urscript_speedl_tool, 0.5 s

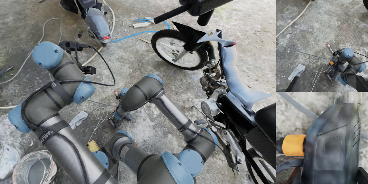R -151 1356 629, -13 99 -8, 86 15 50, 86. L -269 574 469, -3 86 51, 100 3 0, 88. Camera 1385, -1 85 53, 100 1 0

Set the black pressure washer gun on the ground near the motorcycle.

speedl(in_tool([-0.002, -0.004, -0.038, 0.01, 0.00, 0.01]), a=5) # right
rq_move(44) # right
speedl(in_tool([0.000, 0.000, 0.000, 0.00, 0.00, 0.00]), a=5) # left
rq_move(0) # left
